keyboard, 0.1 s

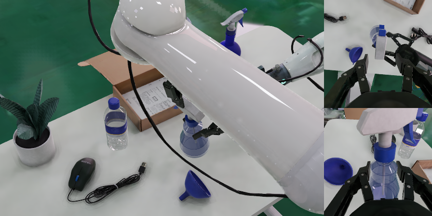R 76 932 835, -87 36 -34, -41 -12 91, 53. L 60 787 813, 15 97 19, 59 -24 77, 58. Camera 1050, 0 72 70, 100 0 0

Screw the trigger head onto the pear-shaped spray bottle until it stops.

R> x41 L> d2 f9 e2 x13
